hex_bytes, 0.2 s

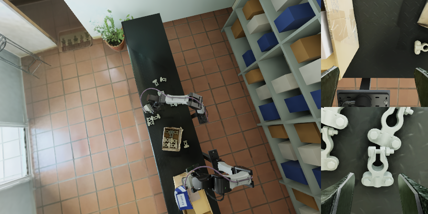R -66 1262 217, -45 84 -31, -57 0 82, 50. L 210 1003 -277, -50 85 -14, -24 1 97, 87. Camera 1331, 0 98 18, 100 0 0

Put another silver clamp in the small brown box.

79C8038A68008008006B3800800800800800800000
